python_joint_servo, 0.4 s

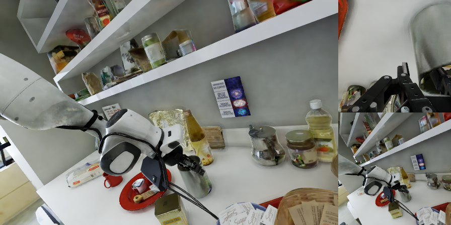R joints -24 35 4 -119 16 184 -20, 648 -254 110, 47 -14 -87, 30 95 1, 35. Camera 283 -613 477, 67 70 -25, 60 -71 -37
arm.servo_j([-0.416, 0.616, 0.075, -2.075, 0.284, 3.215, -0.351])
arm.gripper.move(0.035)

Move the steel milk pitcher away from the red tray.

arm.servo_j([-0.419, 0.547, 0.075, -2.130, 0.287, 3.203, -0.357])
arm.gripper.move(0.034)
